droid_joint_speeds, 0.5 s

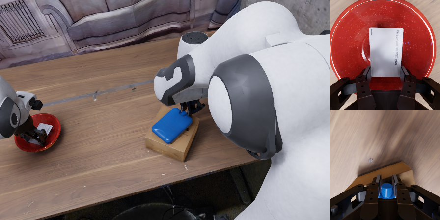R joints -1 9 -2 -138 0 148 12, 495 -277 113, 0 -1 -100, -87 -50 0, 20. L joints 17 28 -13 -123 12 150 -19, 565 281 48, 0 0 -100, -51 -86 0, 50. Camera -16 -42 889, 56 -17 -81, -28 -96 0

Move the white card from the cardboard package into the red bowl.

[0.00, 0.00, 0.00, 0.00, 0.00, 0.00, 0.00, 1.00, -0.01, 0.00, 0.01, 0.00, -0.01, 0.00, 0.01, 0.88]
